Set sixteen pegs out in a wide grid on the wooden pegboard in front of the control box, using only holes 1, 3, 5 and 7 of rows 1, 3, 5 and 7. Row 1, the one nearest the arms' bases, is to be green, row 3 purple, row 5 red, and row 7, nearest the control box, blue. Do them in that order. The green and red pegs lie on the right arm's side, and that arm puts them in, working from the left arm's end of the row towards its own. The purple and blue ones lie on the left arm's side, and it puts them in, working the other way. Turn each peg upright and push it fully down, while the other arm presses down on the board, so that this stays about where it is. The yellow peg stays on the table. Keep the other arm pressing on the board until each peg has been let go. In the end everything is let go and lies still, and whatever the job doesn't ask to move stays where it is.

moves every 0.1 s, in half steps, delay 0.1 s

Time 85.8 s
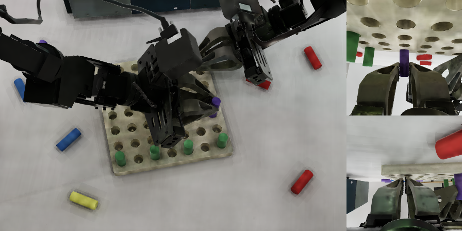C567 R509672347418554482520498402002 L518669328580558515477507597012

R500528490500498492500 L502504507
R500528490500498492500 L501504506
R500528490500498492500 L501502506
R500528490500498492500 L501504504
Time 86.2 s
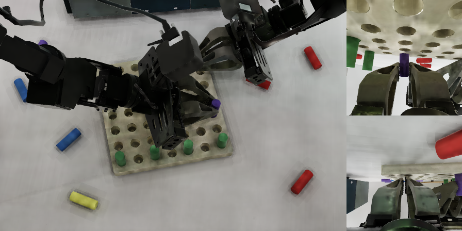C567 R509672347418554482520498402002 L518670328580558515477507597012

R500528490500498492500 L501504504
R500528490500498492500 L500506502
R500528490500498492500 L498506501
R500528490500498492500 L498508500
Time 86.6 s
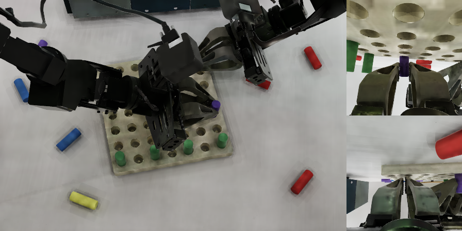C567 R509672347418554482520498402002 L518671328580558515477507597012

R500528490500498492500 L496508499
R500528490500498492500 L496508499
R500528490500498492500 L498506500
R500528490500498492500 L498504501
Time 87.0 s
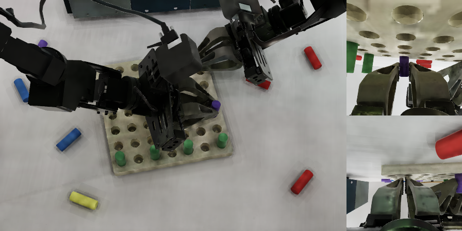C567 R509672347418554482520498402002 L518671328581557515477506597012

R500528490500498492500 L498504501
R500528490500498492500 L498504501
R500528490500498492500 L498504501
R500528490500498492500 L498504501
R500528490500498492500 L498504501500500500520
R500528490500498492500 L498504501500500500520
R500528490500498492500 L498504501500500500515
R500528490500498492500
R500528490500498492500
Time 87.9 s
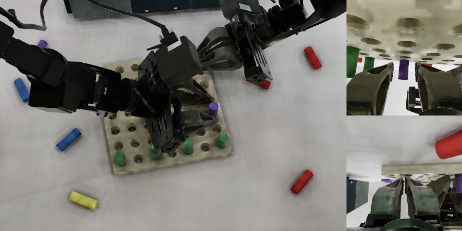C567 R509672347418554482520498402002 L518673328580558515477507597030

R500528490500498492500 L501496502
R500528490500498492500 L501496502
R500528490500498492500 L491468502495496503500
R500528490500498492500 L485440503492492506500
R500528490500498492500 L464432504485482511500
